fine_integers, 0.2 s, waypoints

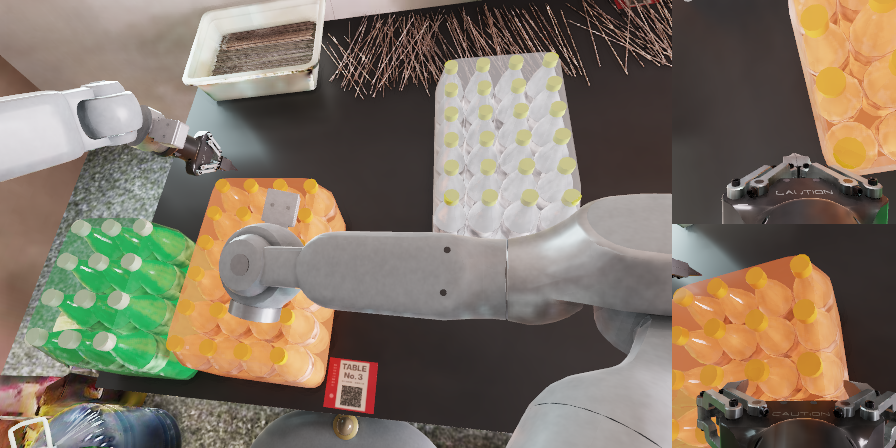R 414 46 212, 40 25 -88, -9 -95 -31, 101. L 628 220 181, 25 -26 -93, -92 23 -31, 0. Camera 154 -211 858, 43 23 -87, 11 -97 -21
41436,4574,21185,-27879,2123,-5633,10100,62772,21976,18141,-18399,24274,-5714,0

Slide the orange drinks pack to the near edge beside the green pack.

40634,6976,22031,-27503,1599,-5507,10095,60731,22918,16876,-18406,24647,-5314,0
